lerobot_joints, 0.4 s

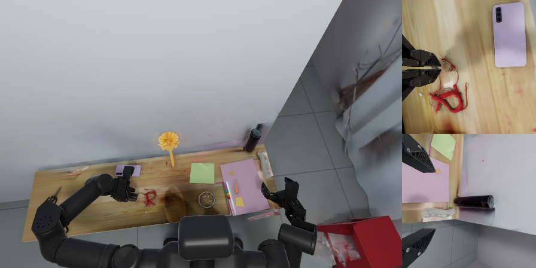R joints 25 -11 -32 -156 -3 72 42, 373 -332 218, 79 22 -57, 26 -97 -1, 108. L joints 104 99 78 -107 125 54 41, 283 390 47, -1 0 -100, -5 -100 0, 7. Camera 52 -4 1353, 44 3 -90, 4 -100 -1
{"right_j1.pos": 24.9, "right_j2.pos": -10.9, "right_j3.pos": -32.4, "right_j4.pos": -156.0, "right_j5.pos": -3.4, "right_j6.pos": 72.2, "right_j7.pos": 42.4, "right_grip.pos": 100, "left_j1.pos": 103.8, "left_j2.pos": 98.8, "left_j3.pos": 78.2, "left_j4.pos": -107.0, "left_j5.pos": 124.7, "left_j6.pos": 54.0, "left_j7.pos": 41.3, "left_grip.pos": 6}

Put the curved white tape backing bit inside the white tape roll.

{"right_j1.pos": 24.9, "right_j2.pos": -10.9, "right_j3.pos": -32.4, "right_j4.pos": -156.0, "right_j5.pos": -3.4, "right_j6.pos": 72.2, "right_j7.pos": 42.4, "right_grip.pos": 100, "left_j1.pos": 103.0, "left_j2.pos": 98.4, "left_j3.pos": 78.7, "left_j4.pos": -107.7, "left_j5.pos": 125.3, "left_j6.pos": 54.4, "left_j7.pos": 41.9, "left_grip.pos": 3}
